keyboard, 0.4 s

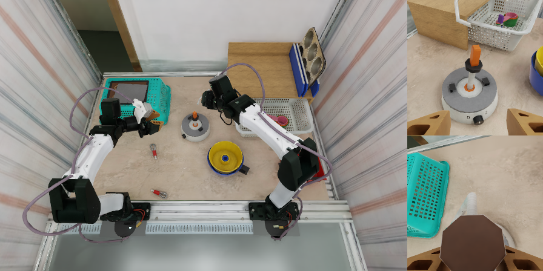R 19 725 571, -33 66 68, 92 37 8, 29. L -186 742 483, 84 36 41, 45 -3 -89, 38. Camera 960, -1 88 48, 100 1 0

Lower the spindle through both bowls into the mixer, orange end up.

R> d32 f5 w2 k7 e13 j6 x29 L> d42 f21 w6 q5 j4
